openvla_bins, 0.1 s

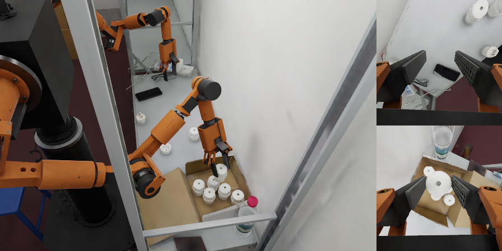R 118 157 971, 25 87 43, -78 45 -44, 47. L -92 -250 1393, 3 72 70, -64 55 -54, 54. Camera 1008, 1 -69 -72

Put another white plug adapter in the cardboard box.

132 141 129 128 135 135 106 128 128 128 128 128 128 193
